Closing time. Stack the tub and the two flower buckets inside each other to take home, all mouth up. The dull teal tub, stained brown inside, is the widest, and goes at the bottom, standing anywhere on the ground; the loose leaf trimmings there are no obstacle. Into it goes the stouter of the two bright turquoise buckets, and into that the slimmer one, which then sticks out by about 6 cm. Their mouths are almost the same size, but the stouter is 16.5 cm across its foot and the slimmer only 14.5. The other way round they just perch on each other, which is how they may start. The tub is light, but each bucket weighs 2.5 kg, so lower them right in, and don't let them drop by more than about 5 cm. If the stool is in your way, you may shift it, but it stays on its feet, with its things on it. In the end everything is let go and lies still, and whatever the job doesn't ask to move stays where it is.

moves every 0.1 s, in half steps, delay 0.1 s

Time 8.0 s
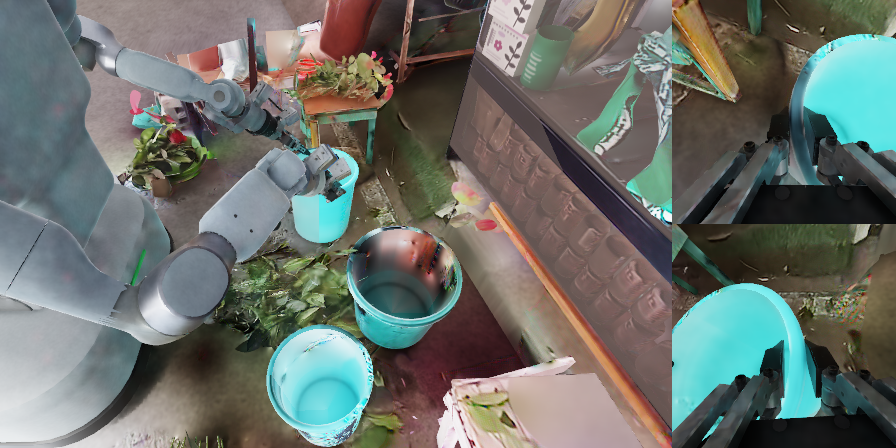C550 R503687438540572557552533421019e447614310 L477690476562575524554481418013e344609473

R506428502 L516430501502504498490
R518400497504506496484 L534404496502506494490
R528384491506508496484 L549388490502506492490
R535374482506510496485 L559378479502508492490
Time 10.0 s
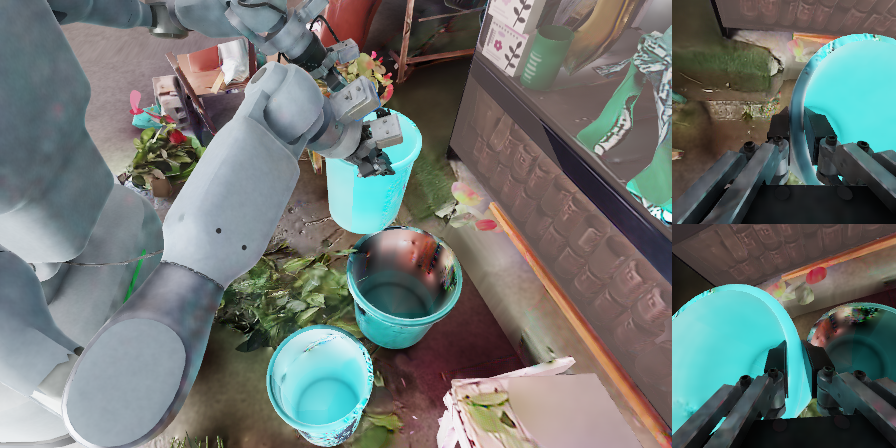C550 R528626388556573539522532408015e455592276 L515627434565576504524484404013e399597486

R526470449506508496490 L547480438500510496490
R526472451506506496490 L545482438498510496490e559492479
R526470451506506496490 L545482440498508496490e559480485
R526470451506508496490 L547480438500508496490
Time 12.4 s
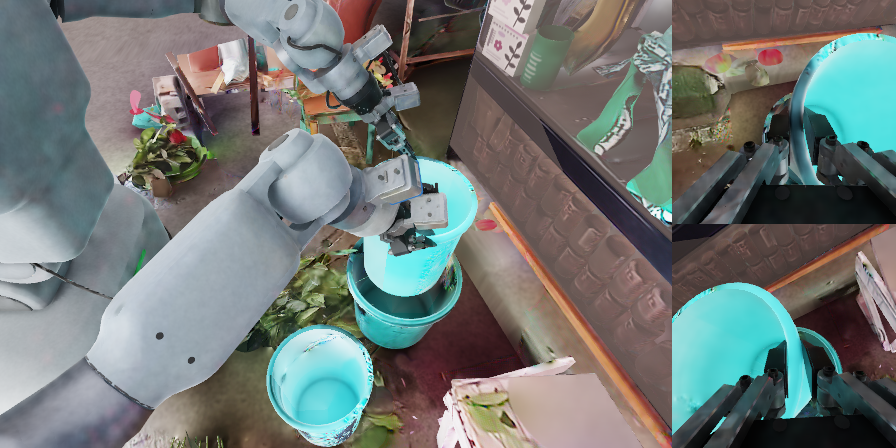C550 R541626347562573529504534406015e443585252 L538627395564576492505485401013e435582472

R510470510504500494490 L508478494
R510472510 L506480494
R508474510 L506482494
R508474510 L506482494
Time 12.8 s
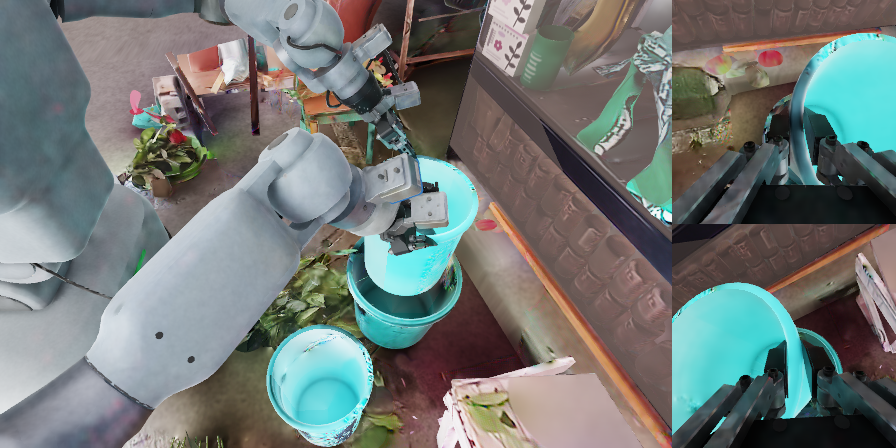C550 R542625347563572529504534406015e443585252 L539627395564576492505485401013e435582472

R506478508 L504486494
R506482508 L504490494
R506482510 L504490494
R510498506500500498490 L508508492496500500490
R516514505 L514528491494500500490
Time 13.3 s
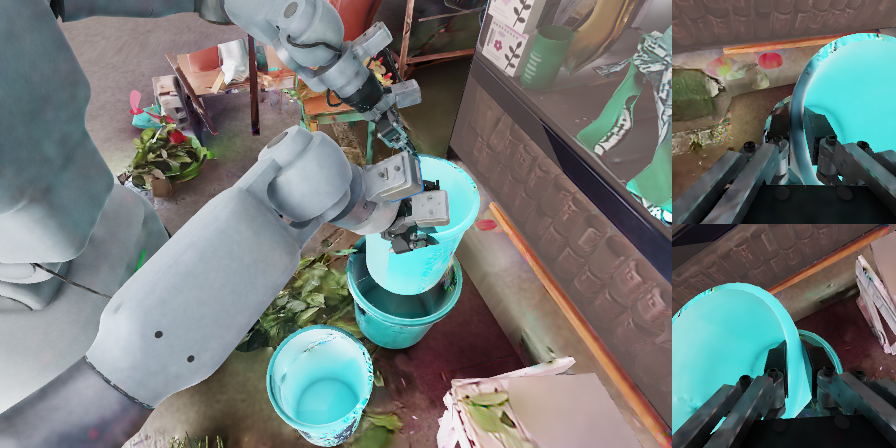C550 R542625347563572529504534406015e443585252 L539626395565576492504485401013e435582472

R514540505498498500490 L512554491492500500490
R508558506498498502490 L504572492494500502490
R502564508498500502490 L500576492494500504490
R502566508 L500574494
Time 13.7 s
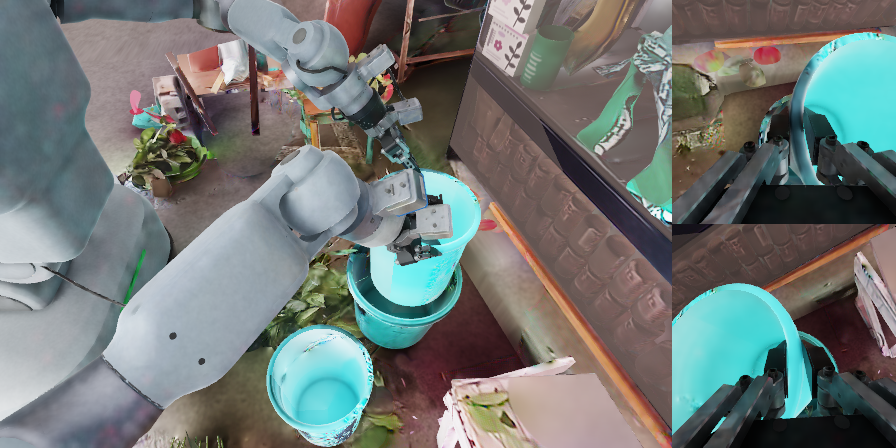C550 R544635347563573526504531405015e443588253 L541639394565575489504481402013e433586471

R502566510 L500572494
R500568510 L500572494
R500570508 L498574494
R500570510 L500574496
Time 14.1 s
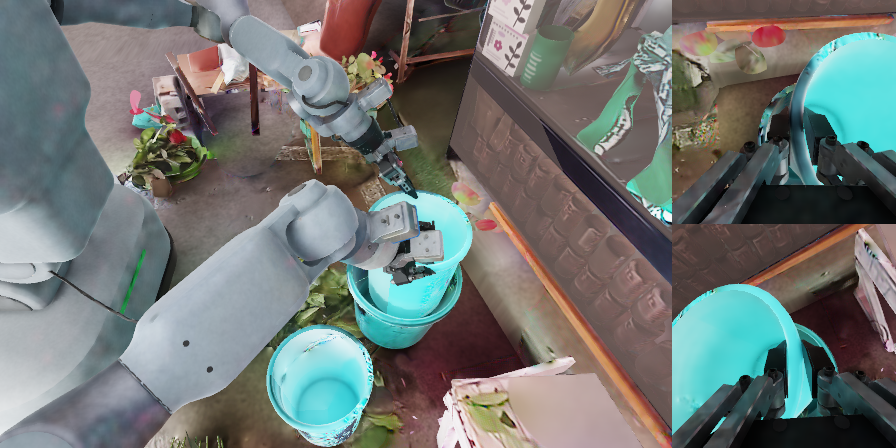C550 R545648347564573526503531405015e442592255 L542651395565575488504481402013e431591470

R500568510 L500572496
R500570508e489538520 L498572494
R502568508e487540521 L500572494
R500564508 L500566496
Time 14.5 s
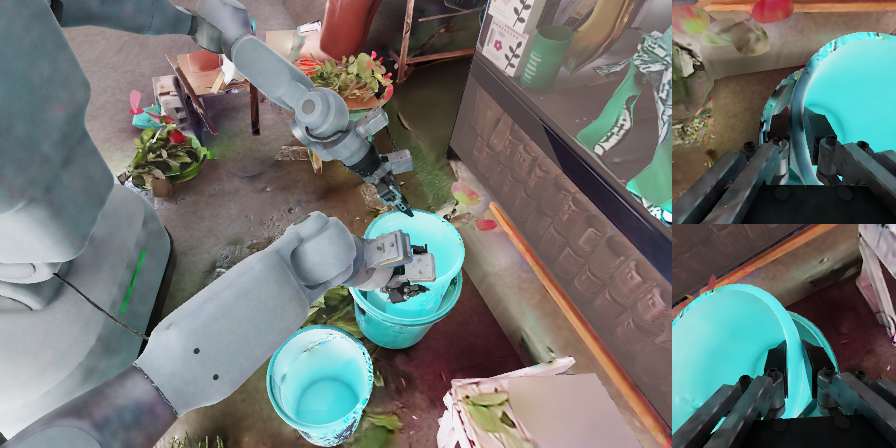C550 R544663347564573526504531405015e440598257 L541666395564576488504481402013e430595469

R502538508 L500540494
R504528508 L502530496e493524488
R506526508 L504528494e493524486
R504528508 L502530494
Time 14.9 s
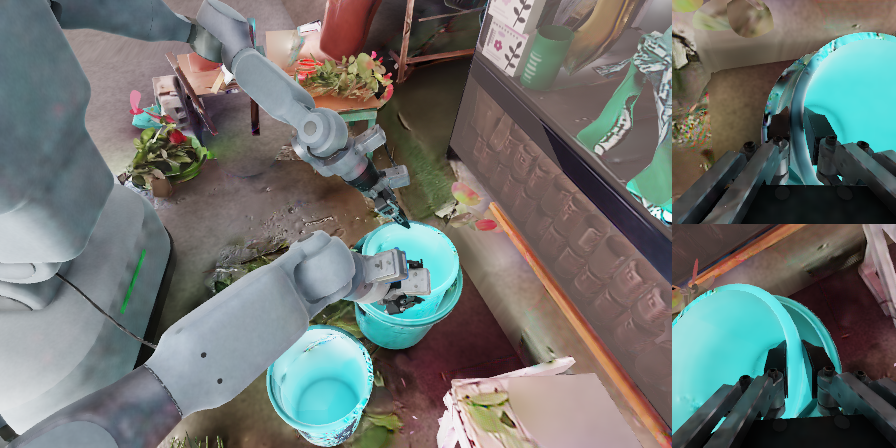C550 R544672347563573527504531405015e438602259 L541675395564576488504481402013e429599466

R502522506 L500526492
R504514506 L504518492
R504512508 L502514494
R504510508 L502512494
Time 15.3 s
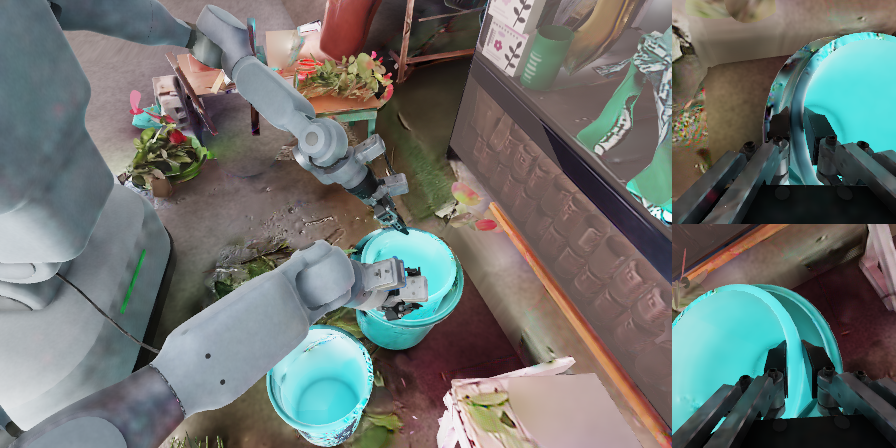C550 R544677347563573526504531405015e438603261 L541681395564576488504481402013e429602465

R504510508 L502512494
R504510506 L502512492
R504508506 L502510492
R502502506 L502506492
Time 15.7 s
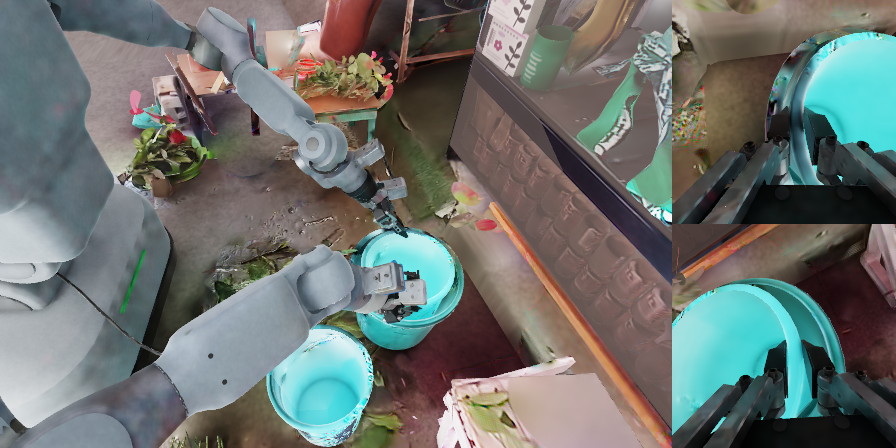C550 R544680348563573527504531405015e438604261 L541684395564576488505481402013e429602464

R504496508e496510506 L504500494
R504494508e496510506 L502498494
R502494508 L502498494
R502494508 L502498494
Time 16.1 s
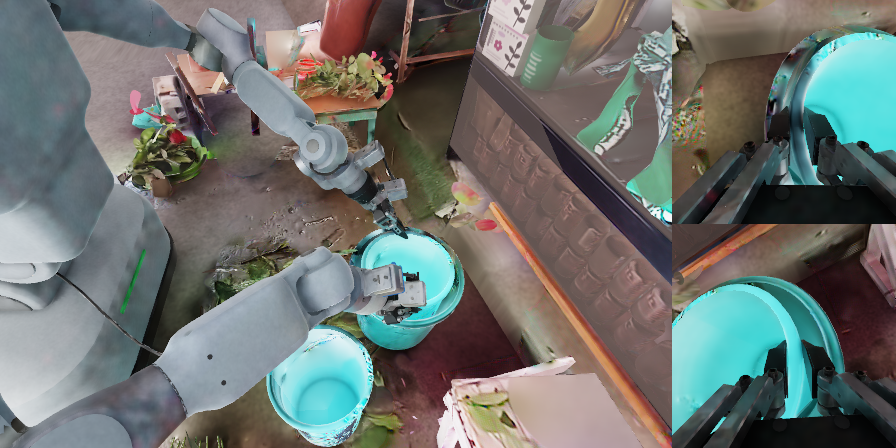C550 R544681347563573527504531405015e437605262 L541684395564576488505481402013e429603464

R502494508 L502498494
R502494508 L502498494
R502494508 L502498494
R502494510500498500514 L502496490498500498515
R501492514500498500513 L503496488498500498515
R502478510500500498511 L498484492500500500512
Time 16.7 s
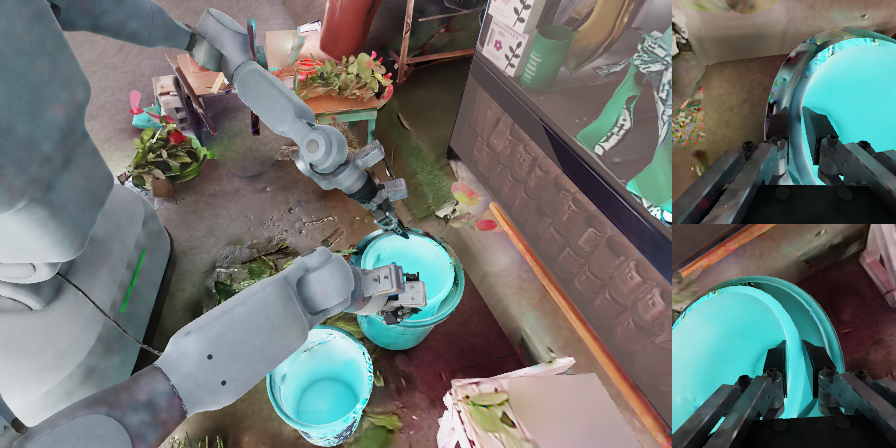C550 R545679348564572527504532405020e437605262 L542683394565575488505480402019e429603464

R492482490 L492478502
R493476470496502504500 L491464514
R496462468496502504500 L491458524
R495446476 L493442518
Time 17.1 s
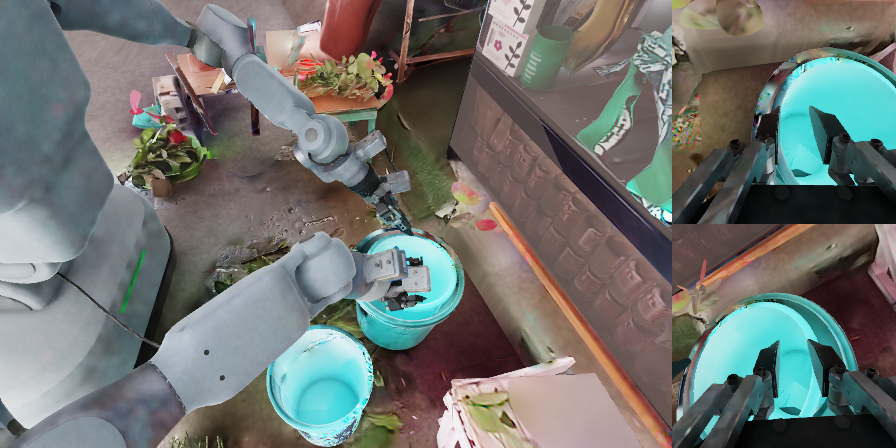C550 R545670350564571529505534406027e438603261 L543675392566574486504479402027e429601465

R493438480494502504500 L493434512
R495468482494500502500e496498492 L495462512e494498508
R497500484e492508498 L493498512e492508502
R489530479496502506500 L487524513
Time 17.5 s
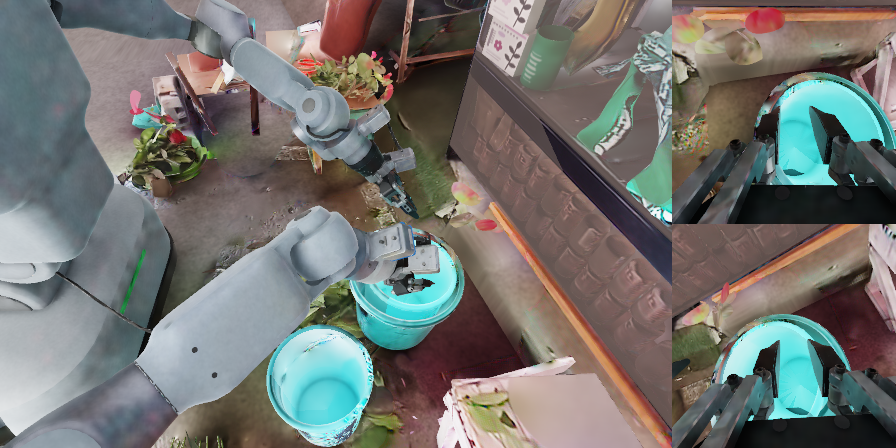C550 R546657350565570529506534406027e439600258 L543662393566573486503478402027e430598468

R491530482496502506500 L487524513
R493526482496502506500 L489520514
R495522484496502504500 L489520514
R496514490 L493516512
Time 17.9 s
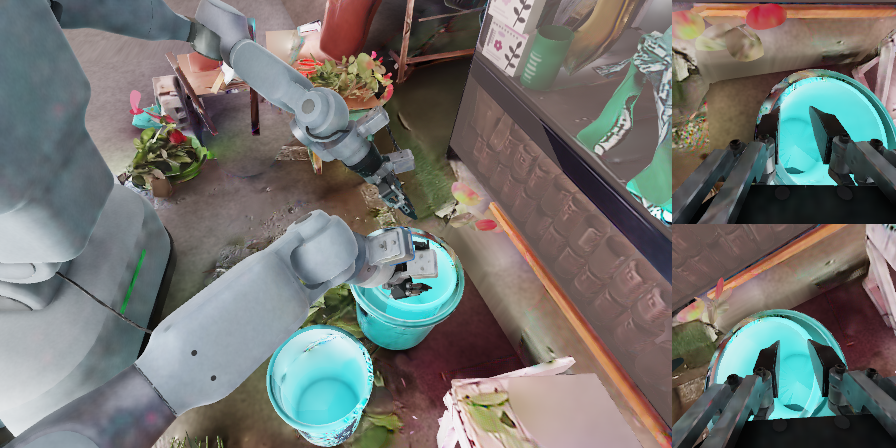C550 R545659349564572529505533406027e438601258 L543663393566574487504479402027e429598467

R498508494 L496512508
R500504496 L498506506
L498504504
hold
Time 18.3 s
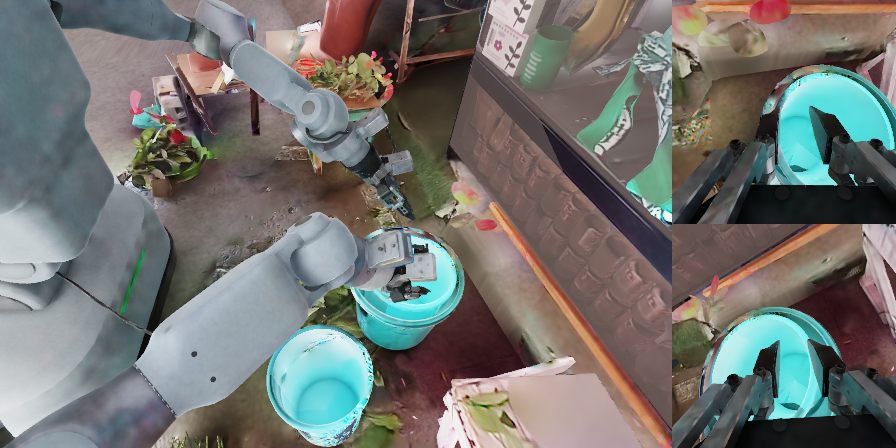C550 R545660348563572528505532405027e438601258 L542664394565575487504480402027e429598468

hold
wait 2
R487500485500502500500 L491500484500502500500
R473500471498504502500 L479500469500506502500
R458498460498504502508 L468498448498508502508
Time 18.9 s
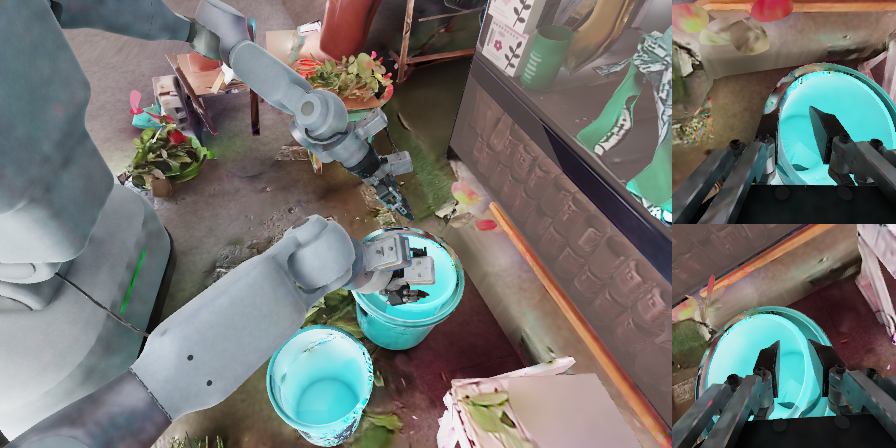C550 R542662344563573525502531405027e435601255 L540665392564576487503480402027e429599467

R452492460498504502508 L465498442500508502508
R448496456498506502505 L461498438500510502505
R450494458500506502507 L461496438498510502507
R446496455500506502506 L461498440500508502506
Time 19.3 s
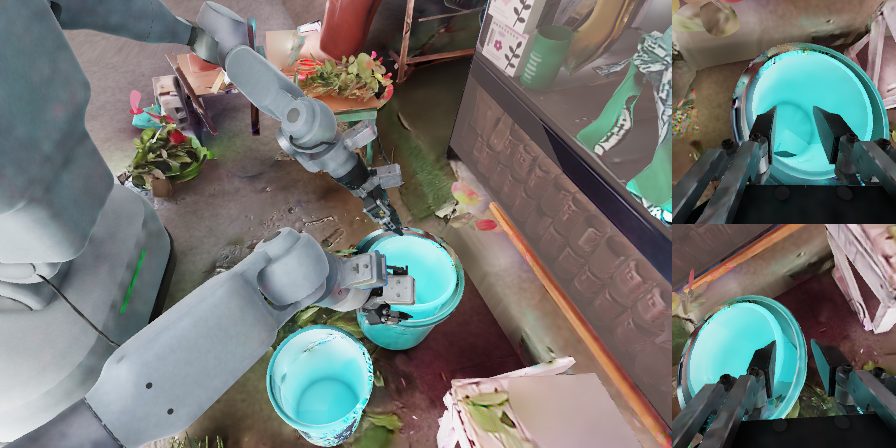C550 R534661335563574521498529404035e429599248 L534665383562576484499480402035e430600465

R450494456498504502500e454494464 L463498438500508502500
R448494458498504502506e454492466 L461498436498510502506
R448494456498506502506 L463498440498510502506
R448496456498506502500 L463498442500508502500
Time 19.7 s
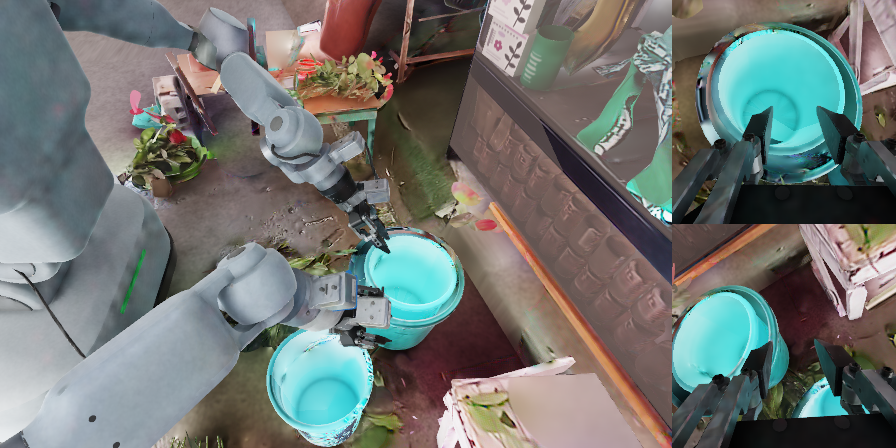C550 R524661324563576517493527404042e420596241 L526665372560577480493480402042e431602462

R450496458500504502500 L461498440500508502500e503520476
R448496456500506504500 L461498438500510502500e503520474
R450496456498506504500 L463498442500510502500
R450496458498504502500 L465496444500508500500
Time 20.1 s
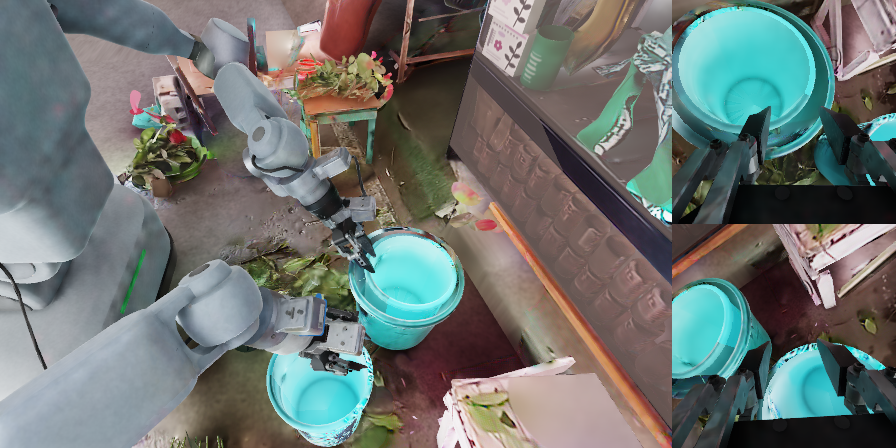C550 R514661313562578512487525404045e412590233 L519665360557579477488481403045e432605457

R448500454498506502500 L461500442500508500500
R448502456500506502500 L461500440498510502500
R448504458500504504500 L463502442500510502500
R452504458498504504500 L464504446500508502500
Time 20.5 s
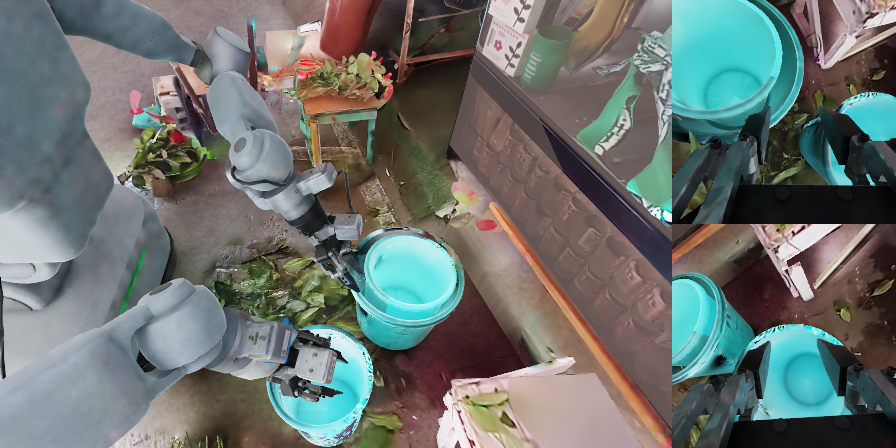C550 R504662303561579508482523404045e403583227 L512666349555579474483481403045e434608452

R458504464498504502500e463470484 L466504448500508502500
R469504479e472480489 L478502467
R477508485502502502500 L483506473500504500500
R481510485500504500500 L485510477
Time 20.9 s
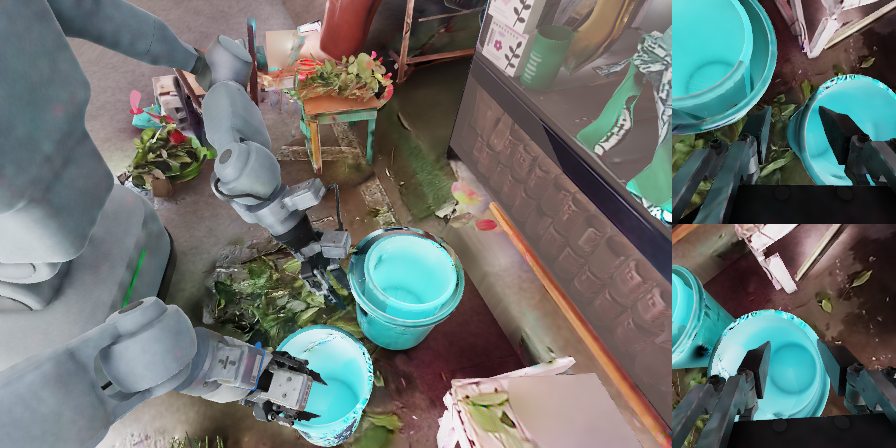C550 R496664295560580505479522405045e397577224 L506667341553580472478481404045e435610447

R483512487 L487512477500504500500
R482514493500502502500 L491510484
R486510493 L493508488
R490508496 L493506488500502500500
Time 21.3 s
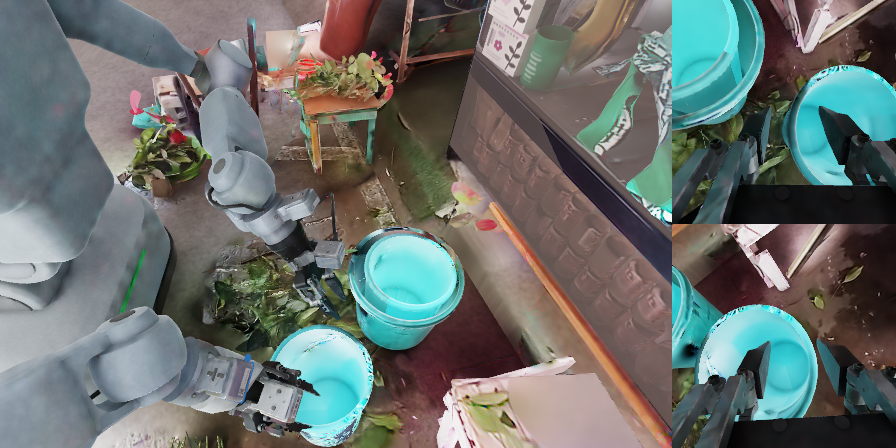C550 R494666292559580503477521405045e395574223 L503669337552580471476481405045e435611445

R490506496 L494506490
R490506496500500502500 L494506490
R490508494 L493506488500502502500
R494504498 L496502492
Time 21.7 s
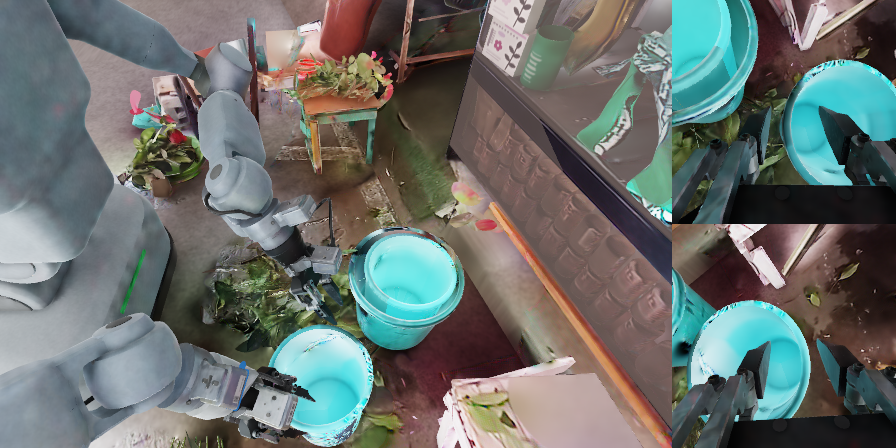C550 R492668290559581503476521405045e394573223 L502671335551581471475481405045e435612444

R496502500
L502498498
hold
L502496498
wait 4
R500524502 L500524498
R502548502 L500548498
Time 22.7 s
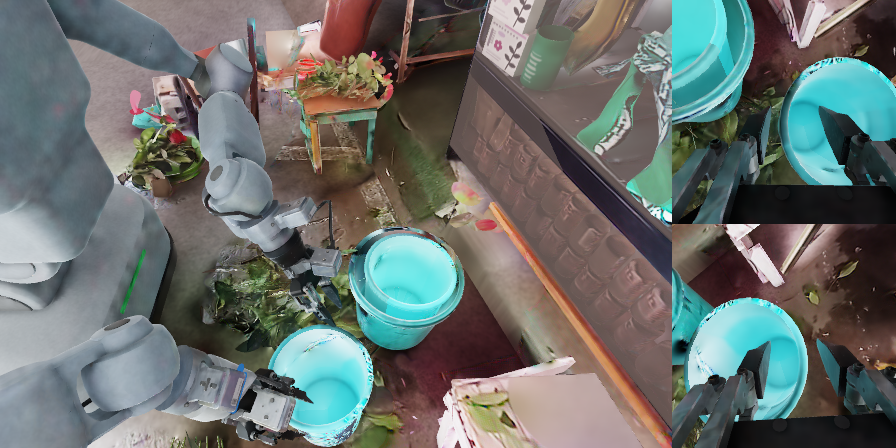C550 R491668290559581503476521405045e394573223 L502671334551581470475481405045e435612443

R498562500 L496564502
R498554498 L496558504
R498544498 L498546502
R500536500 L498538502
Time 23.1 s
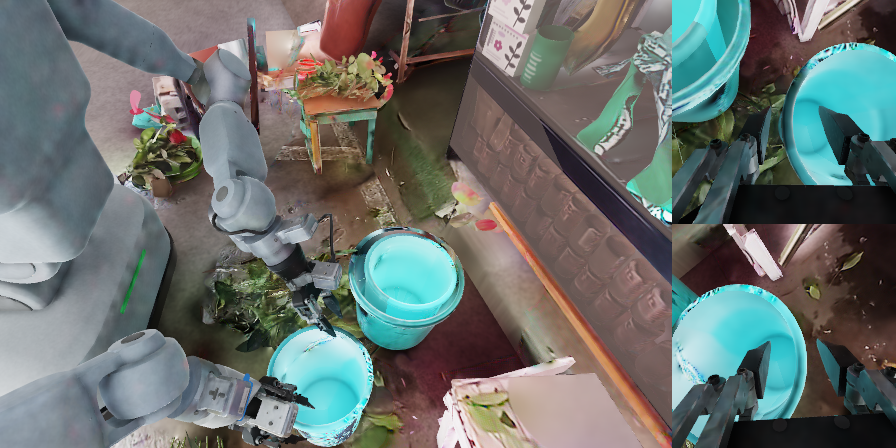C550 R491678290559581503477521405045e395579224 L502681334551581470475481405045e434614442

R500524500 L498524502
R500520502 L498520502
R502518502 L498518498
R502518504 L496522498
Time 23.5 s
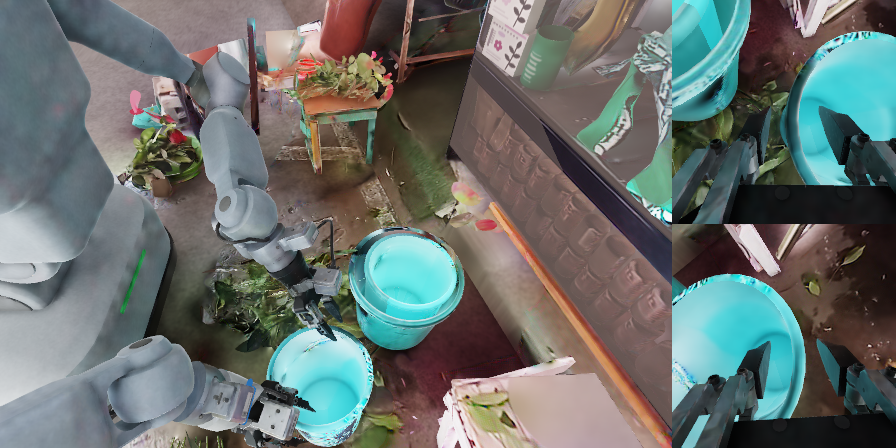C550 R491683290559581503477521405045e396582225 L502685334551581470475481405045e433615441

R502516502 L496520498
R500518502 L498520500
R500516502 L498516500
R500510502500502500460 L496510502500500500460
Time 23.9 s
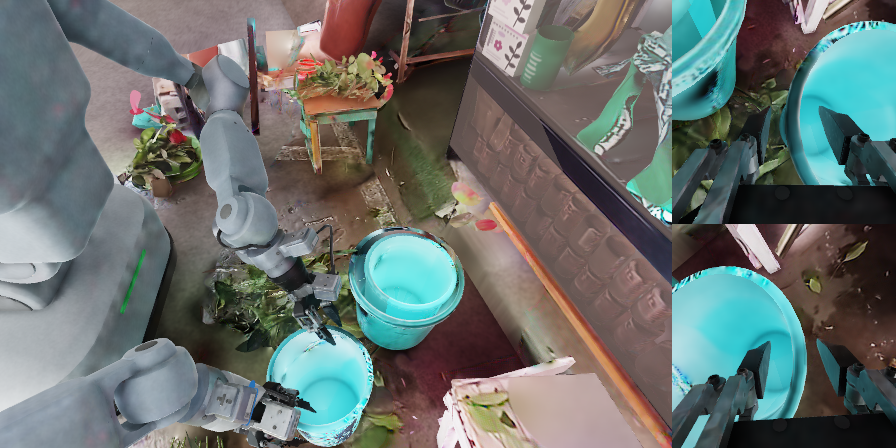C550 R491686291559581503476521405045e397584226 L502688333551581470475481405045e433616441

R500502502500502500460 L496504502500500500460
R498500500500500500466 L498502502500500500467
R500498506502500500485 L496500498500500500486
R500498506502500500487 L496500498500500500486
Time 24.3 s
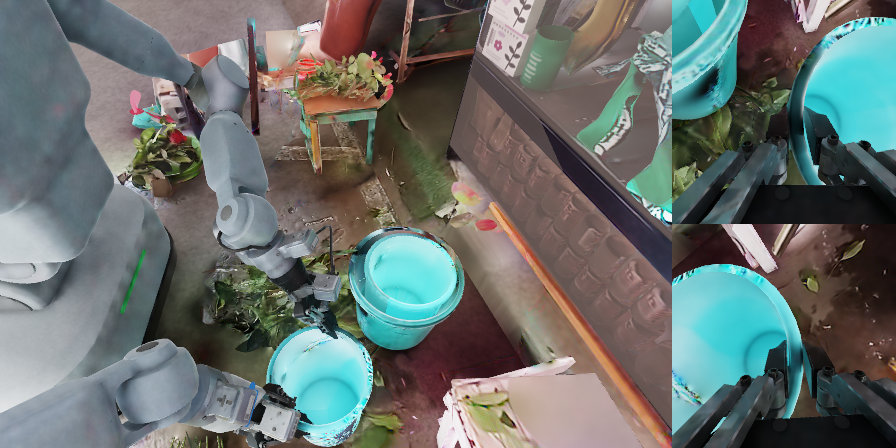C550 R491687290559581502475520405015e397584226 L502689334551581471475481405015e432616441

R500498506502500500487 L496500498500500500486
R500498506502500500487
R500498506
R500498506
R500498506
R500498506
R500500506
R502490504 L498490498
R502480504 L498480498
R504462502500498500490 L500462498
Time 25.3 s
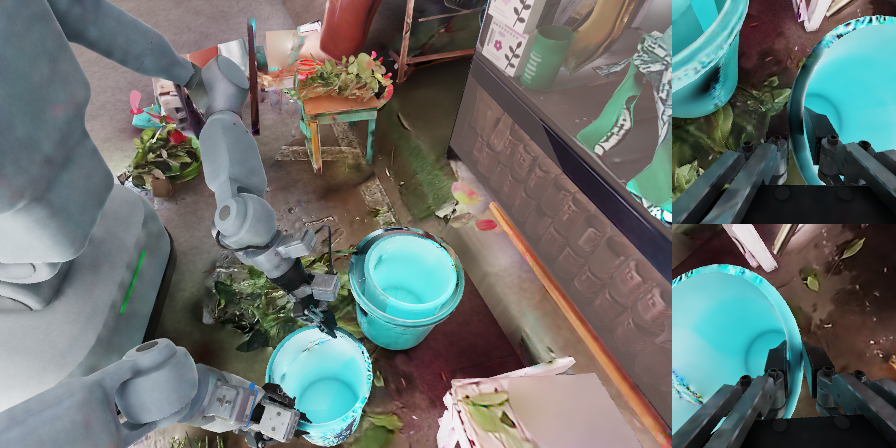C550 R490686291557582503475521405015e396583226 L500689334551581472476482405014e432616441

R510444500 L506442494
R526410499498496492490 L518408495496498494490
R534386500498496490490 L526382495494496492490
R536368504500498490490 L526366497494496494490
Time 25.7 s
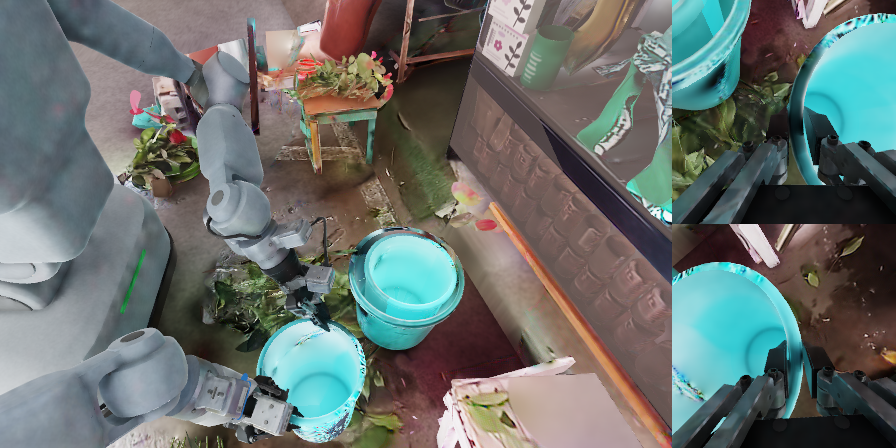C550 R488675291555583504477520405015e395576224 L498678335549582472476482404014e434614442

R536362506500496492490 L524358501496494494490e522478499
R541356512498494492490 L530352505496494492490e528470499
R547354514498496490490 L534350510494494494490
R553358524500494490490 L539354520496494494490
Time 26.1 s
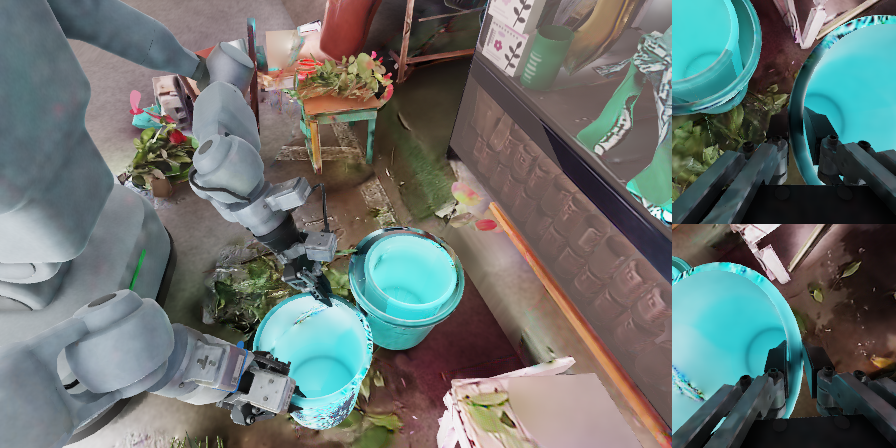C550 R491655293554584505479520404015e394569222 L499658337550583475480483404014e438609443

R559360531500492490490 L541356524496494492490
R566370541500492490490e541548516 L548364534496492492490e545418526
R574378550501492488490e563566527 L554372545496490492490e542406538
R581396560504494490490 L562390555496490492490
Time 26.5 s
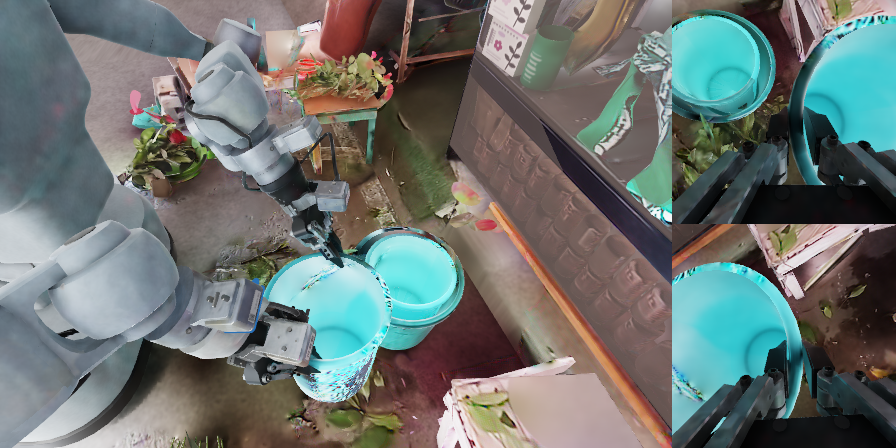C550 R498633300555583508484519403015e400572224 L505636345551583477485483403014e444598446

R583412564504492492490 L563406557496492492490
R579436562504494492490 L560430555496492494490e506436544
R571452555502494492490 L554448549496492494490e504432544
R564466551502494496490e573488531 L548460544496494496490
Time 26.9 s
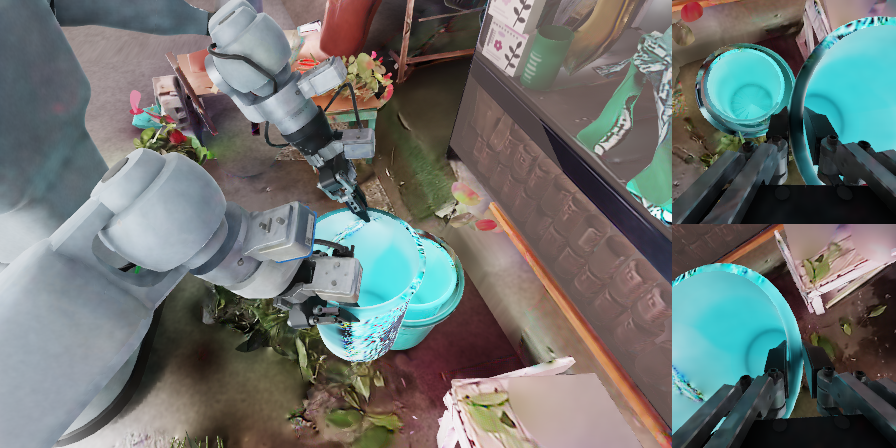C550 R511621312556582512490521403015e417584233 L515624358554582481491483402014e447586454

R564474551502496496490e569474529 L548468544496494496490
R566476551500496494490 L552472544496494496490e494454534
R566478553502494494490 L552472544496494496490e494446534
R563480555502494496490 L552474546498494494490
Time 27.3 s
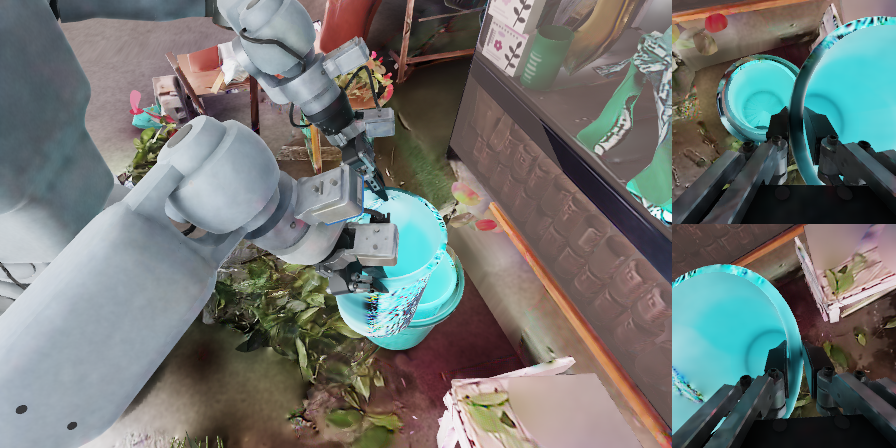C550 R521620323555582514495520402015e430583240 L523623368554582483495483402014e445579461

R563484555502496496490e558474537 L552476546498494494490
R562484555502496496490e557462533 L550478546496494496490e491466524
R564482553502494496490 L550476544496494496490e493460524
R563482555502494496490 L552476546498494494490
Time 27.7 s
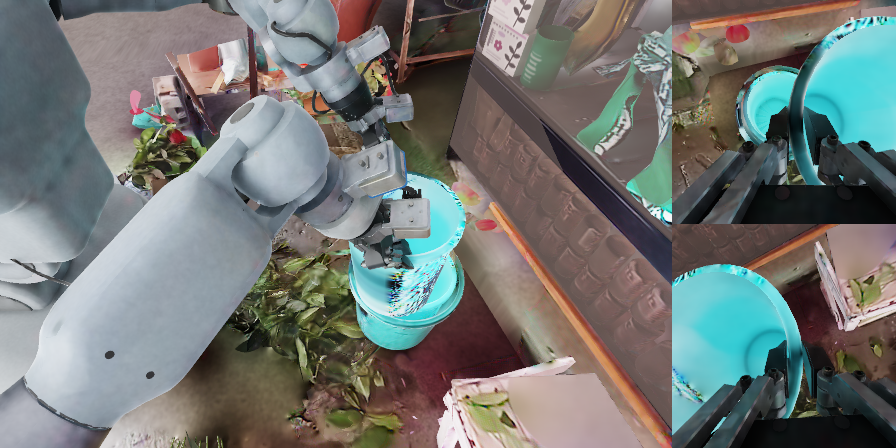C550 R532621335554582517500521402015e441580248 L532623381555582486500484401014e443573467

R560484551502496496490 L548476540496494494490
R542482534502498496490e531460519 L535478524496496496490
R537486526504498496490e524454509 L531480515496498496490e500476508
R537486522502498494490 L530482511496498494490e500474508
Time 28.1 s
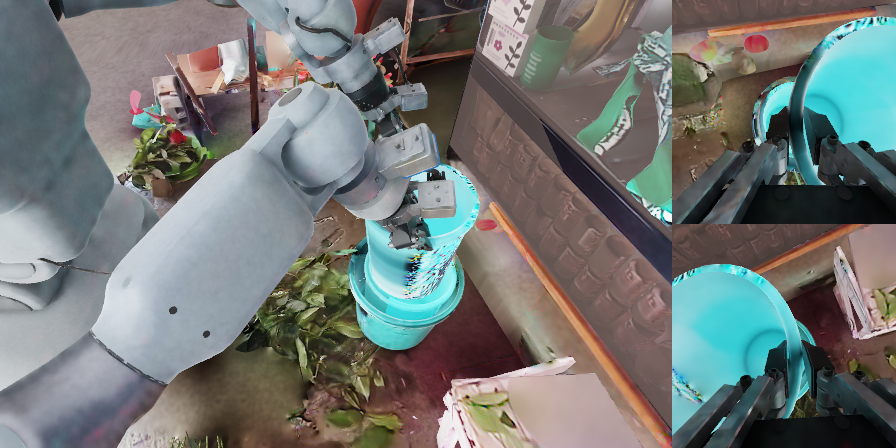C550 R539622342553582519502521402014e448579254 L537624388555582489503484401014e442571469

R535486526502498494490 L529482515496496494490
R529486523 L525482513496498496490
R527482519e516470511 L524480509
R525482517e516464507 L522478505496498494490
